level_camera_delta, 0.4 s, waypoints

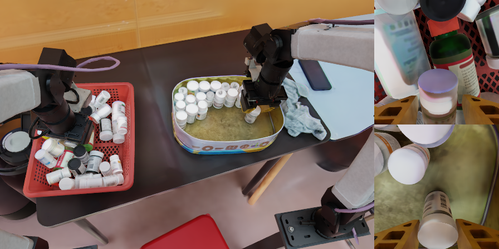R 236 582 419, 0 100 0, 99 0 12, 32. L -230 579 313, -4 99 15, 99 7 -15, 40. Camera 640, 7 85 52, 100 -8 0

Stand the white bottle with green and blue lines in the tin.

R500503499499500500513 L498501499499499500474
